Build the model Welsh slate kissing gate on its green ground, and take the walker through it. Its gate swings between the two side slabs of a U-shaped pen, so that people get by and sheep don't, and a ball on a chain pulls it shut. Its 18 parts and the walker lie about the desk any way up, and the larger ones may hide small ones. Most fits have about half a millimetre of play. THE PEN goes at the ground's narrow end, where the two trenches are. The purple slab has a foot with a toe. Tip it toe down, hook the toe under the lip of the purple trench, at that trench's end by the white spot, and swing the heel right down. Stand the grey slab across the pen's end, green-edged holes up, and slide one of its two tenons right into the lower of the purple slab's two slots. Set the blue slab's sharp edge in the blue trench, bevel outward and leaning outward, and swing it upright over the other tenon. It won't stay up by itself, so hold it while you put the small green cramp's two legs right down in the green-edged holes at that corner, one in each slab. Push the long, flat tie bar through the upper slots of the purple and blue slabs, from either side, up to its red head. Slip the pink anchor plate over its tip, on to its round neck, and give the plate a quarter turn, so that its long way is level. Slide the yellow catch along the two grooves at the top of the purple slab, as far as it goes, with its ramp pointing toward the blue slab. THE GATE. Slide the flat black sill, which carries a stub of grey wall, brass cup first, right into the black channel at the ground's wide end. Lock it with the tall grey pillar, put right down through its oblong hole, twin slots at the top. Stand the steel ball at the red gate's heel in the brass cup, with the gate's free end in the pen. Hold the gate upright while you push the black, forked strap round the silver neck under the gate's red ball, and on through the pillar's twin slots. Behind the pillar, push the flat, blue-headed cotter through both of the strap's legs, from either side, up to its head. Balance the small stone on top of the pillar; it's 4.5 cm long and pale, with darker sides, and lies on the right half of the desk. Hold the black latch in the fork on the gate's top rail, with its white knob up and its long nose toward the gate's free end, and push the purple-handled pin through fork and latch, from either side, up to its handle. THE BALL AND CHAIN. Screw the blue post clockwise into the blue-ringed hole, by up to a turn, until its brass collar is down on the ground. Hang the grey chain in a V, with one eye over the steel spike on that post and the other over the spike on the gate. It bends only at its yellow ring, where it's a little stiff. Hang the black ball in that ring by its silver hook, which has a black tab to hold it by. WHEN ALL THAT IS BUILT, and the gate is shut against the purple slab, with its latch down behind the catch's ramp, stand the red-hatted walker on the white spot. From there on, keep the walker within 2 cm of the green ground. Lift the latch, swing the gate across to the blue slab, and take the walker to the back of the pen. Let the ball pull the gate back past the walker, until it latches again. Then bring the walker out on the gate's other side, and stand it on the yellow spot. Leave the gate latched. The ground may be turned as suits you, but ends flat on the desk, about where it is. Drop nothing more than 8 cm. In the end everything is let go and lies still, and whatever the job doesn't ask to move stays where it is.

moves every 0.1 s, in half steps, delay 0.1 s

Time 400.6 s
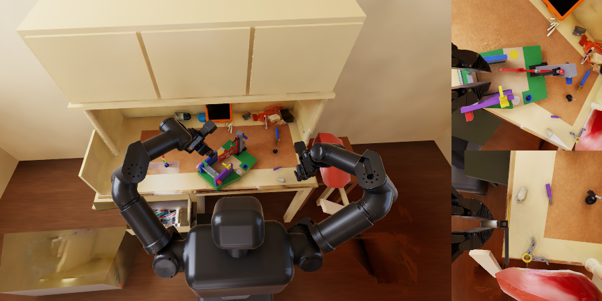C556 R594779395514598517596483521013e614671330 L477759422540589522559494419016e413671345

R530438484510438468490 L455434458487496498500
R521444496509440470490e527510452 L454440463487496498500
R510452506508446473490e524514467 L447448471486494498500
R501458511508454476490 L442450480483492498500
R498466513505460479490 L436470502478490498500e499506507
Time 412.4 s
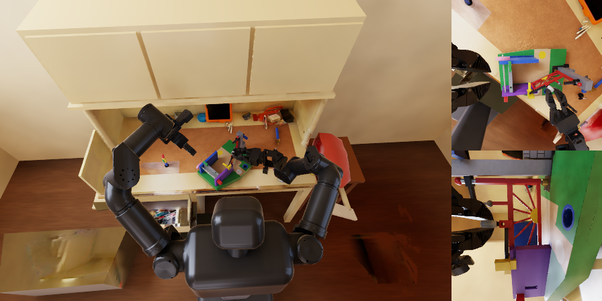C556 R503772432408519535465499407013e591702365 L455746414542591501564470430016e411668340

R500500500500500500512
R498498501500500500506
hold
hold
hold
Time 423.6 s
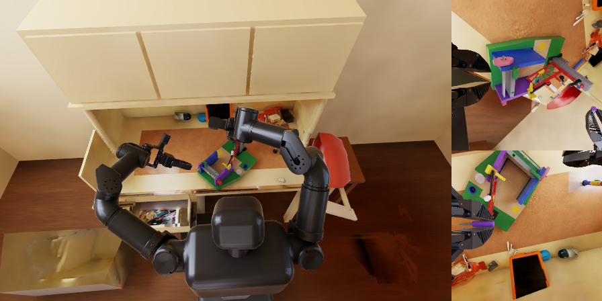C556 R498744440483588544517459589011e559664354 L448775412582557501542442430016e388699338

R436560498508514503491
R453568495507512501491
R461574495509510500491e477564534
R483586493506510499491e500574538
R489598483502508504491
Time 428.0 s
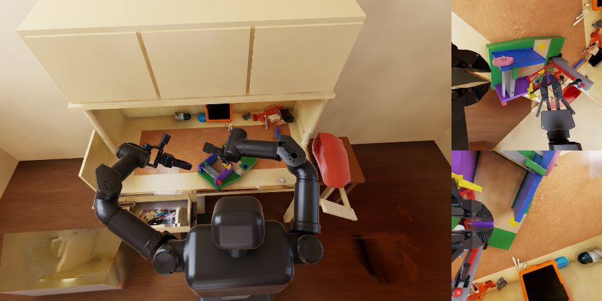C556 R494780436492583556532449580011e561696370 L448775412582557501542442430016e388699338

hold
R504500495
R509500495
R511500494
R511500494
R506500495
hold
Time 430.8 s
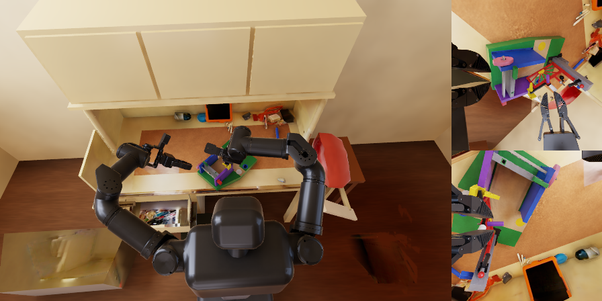C556 R497770428492583556532449580020e568690368 L448775412582557501542442430016e388699338

hold
hold
R510472497501502502523
R519444497501506506523
R556430520507520517518
R587440538511530526507
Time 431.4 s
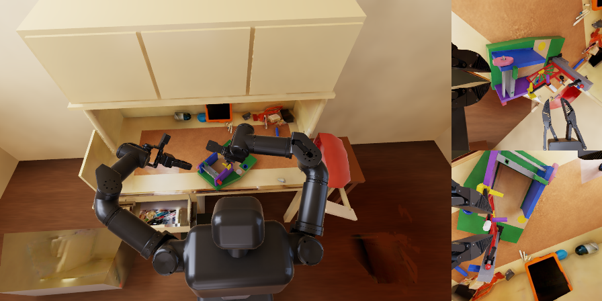C556 R501763428491582557537450578038e572688366 L448775412582557501542442430016e388699338

R610470555512536532500
R609490558512538532500
R616516561510540533500
R613526565511540535500
R614538567510538533500
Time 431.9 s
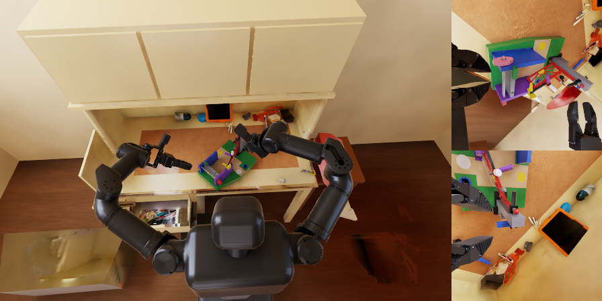C556 R528757443490572569573458554042e597695359 L448775412582557501542442430016e388699338

R611544566509538531500
R603548563509536529500
R595550561508532528500
R587554558508530525500
R587556558508530525500
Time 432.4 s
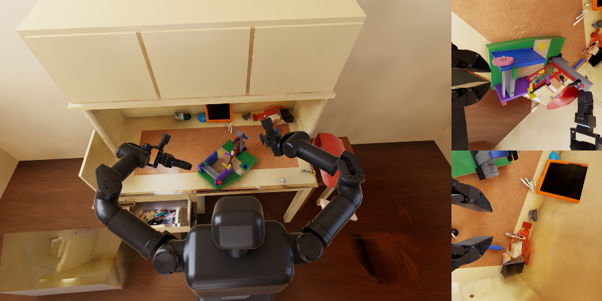C556 R553767460495562578594477525042e610708353 L448775412582557501542442430016e388699338

R587570563507530526500
R592580569508532525500
R579590565506526520500
R561596556504520516500
R540578542502512508500
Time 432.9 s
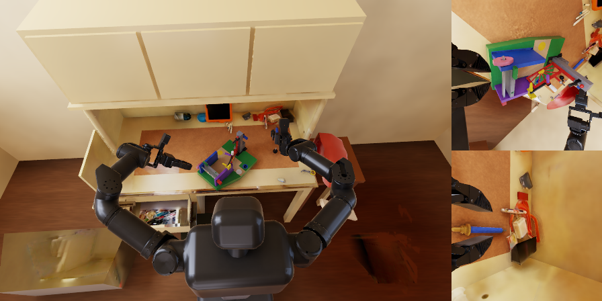C556 R572782475501556583600496502042e609720354 L448775412582557501542442430016e388699338

R523566526499508503500
R509534513
R504516503
hold
hold
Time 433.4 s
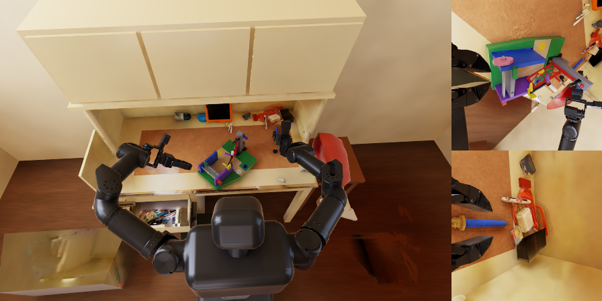C556 R577794482504556583600500495042e602727358 L448775412582557501542442430016e388699338

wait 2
R498522513503500501500
R495544525503502501500
R499550523
R505538522
R509528522
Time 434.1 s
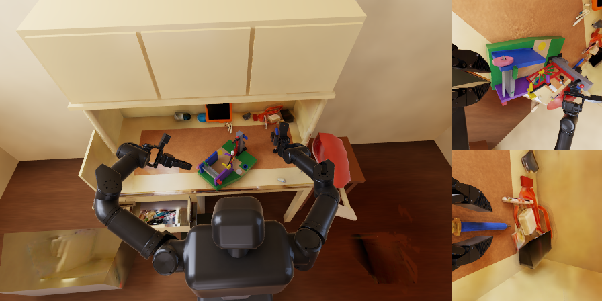C556 R576801486504555584600500495042e595731360 L448775412582557501542442430016e388699338

R506528520
R504516512
R506506503
R504500500
hold
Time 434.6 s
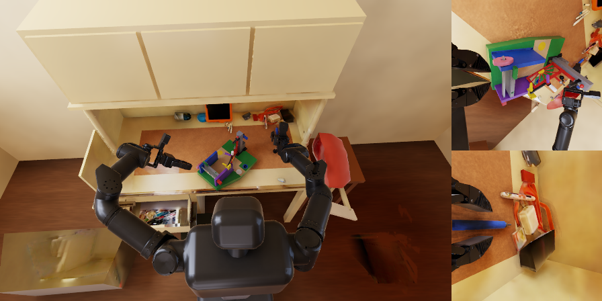C556 R577805490505555584600500494042e589734363 L448775412582557501542442430016e388699338

hold
R502502499500500500460
R502502499500500500460
R502500499500502500467
R500500500500500500486
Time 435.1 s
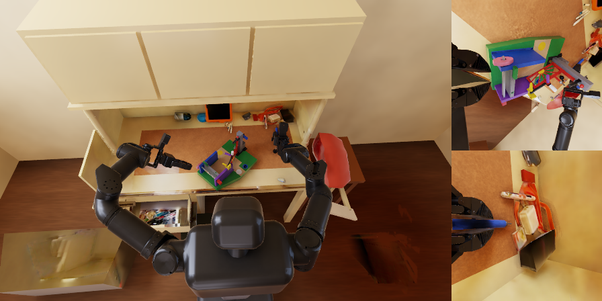C556 R577805489505555584600500494016e589735363 L448775412582557501542442430016e388699338

R498500501500500500486
R500500500500500500486
hold
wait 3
R500482500
R500466500
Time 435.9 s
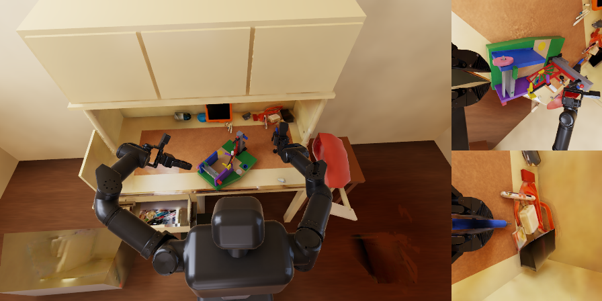C556 R577805489505555583600500494016e590734362 L448775412582557501542442430016e388699338

R499450503
R498446505
R497450504
R499454503
R499470503
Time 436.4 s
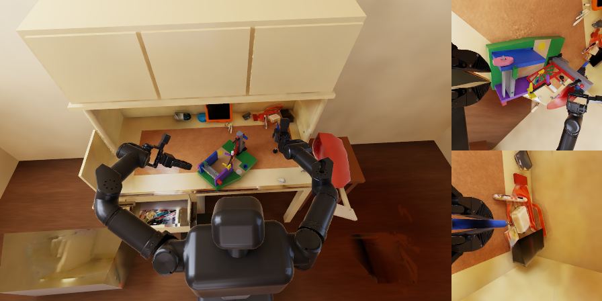C556 R577796489505555583600500494016e594729362 L448775412582557501542442430016e388699338

R497484504
R499494503
R499496503
R499494503
R499494503
R499496503
hold
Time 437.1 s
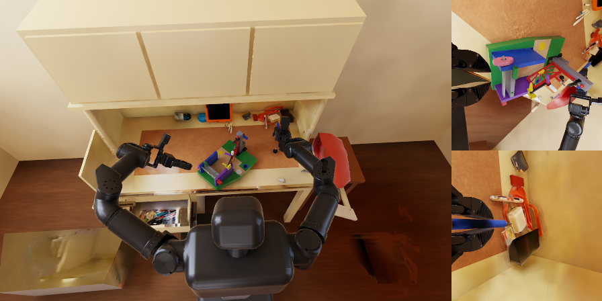C556 R577793489505555584600500494016e595727362 L448775412582557501542442430016e388699338

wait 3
R498492496
R499486494
R496478484502494499490
R493474474502488499490
R492478472501486497490
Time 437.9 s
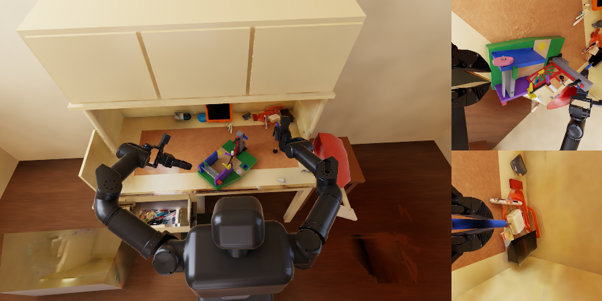C556 R576790487503554584600500497016e598726360 L448775412582557501542442430016e388699338

R489484474501486497490
R486488473502486499490
R490490472502486499490
R485488463501478497490
R478486453503470496490
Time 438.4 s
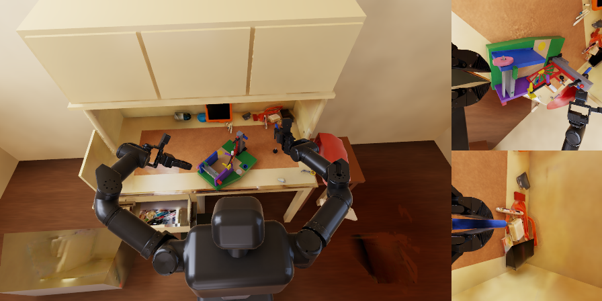C556 R573786481494553585600499508016e606723355 L448775412582557501542442430016e388699338

R468484431504456495490
R456486412504444495490
R451490397503436494490
R445492391505430493490
R445498386508426494490
